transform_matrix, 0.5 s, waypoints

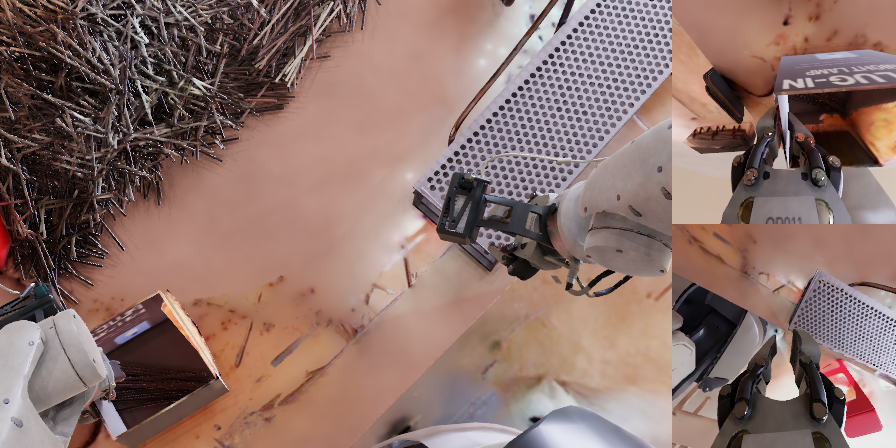R 305 -240 202, 30 27 -92, 67 -74 0, 18. L 401 236 104, 1 0 -100, -2 -100 0, 3. Camera 149 62 1383, 22 -13 -97, -50 -86 0
right matrix: 0.680 0.670 0.297 0.305 0.613 -0.743 0.269 -0.240 0.401 -0.001 -0.916 0.202; gripper: 0.018
left matrix: 1.000 -0.016 0.005 0.401 -0.016 -1.000 0.000 0.236 0.005 0.000 -1.000 0.104; gripper: 0.003

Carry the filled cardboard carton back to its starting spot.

right matrix: 0.680 0.671 0.296 0.305 0.615 -0.741 0.268 -0.240 0.399 0.000 -0.917 0.202
left matrix: 1.000 0.023 0.006 0.403 0.023 -1.000 -0.001 0.271 0.006 0.001 -1.000 0.079
